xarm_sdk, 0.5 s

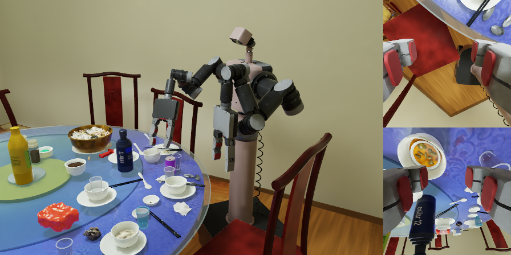R 526 -17 109, 31 35 -88, -67 74 6, 72. L 344 424 169, 1 -1 -100, 3 -100 1, 106. Camera 951 1677 850, -32 -88 -34, -94 34 0
right.set_servo_cartesian([525.6, -17.5, 109.3, 175.8, 27.6, -140.1])
right.set_gripper_position(580)
left.set_servo_cartesian([343.9, 424.3, 168.6, 179.6, -0.7, 1.7])
left.set_gripper_position(850)

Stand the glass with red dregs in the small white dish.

right.set_servo_cartesian([504.4, 1.6, 114.4, 176.6, 28.6, -134.5])
right.set_gripper_position(581)
left.set_servo_cartesian([344.0, 424.5, 168.7, 179.6, -0.7, 1.8])
